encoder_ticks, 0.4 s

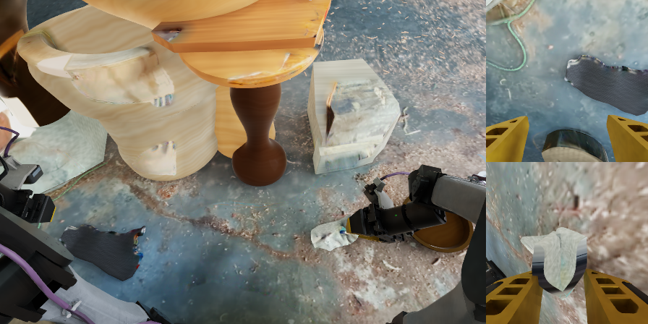R joints -17 100 50 -50 -38 -19, 250 -198 35, 4 64 -77, -1 -77 -64, 34. L joints 55 109 102 -76 0 52, 217 547 171, 7 11 -99, 7 -99 -11, 70. Camera -4 13 712, 56 9 -82, 5 -100 -8
1855,3186,2612,1478,1611,1834,34,2678,3286,3213,1180,2045,2635,70

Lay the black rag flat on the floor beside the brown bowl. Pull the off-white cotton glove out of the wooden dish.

1826,3198,2642,1437,1622,1795,34,2678,3286,3213,1180,2045,2635,70
